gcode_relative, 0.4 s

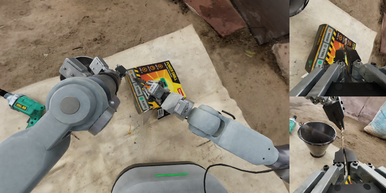R 461 175 349, 59 72 -38, 81 -51 28, 4. L 481 222 373, 52 -22 -82, 59 -60 54, 6. Camera 298 201 852, 18 -12 -98, -2 -99 12

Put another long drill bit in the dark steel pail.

T1 G91 G1 X0.0 Y0.0 Z0.0 A0.0 B0.0 C0.0 S36.5
T2 G91 G1 X-0.4 Y0.3 Z0.2 A0.0 B0.0 C0.0 S0.0
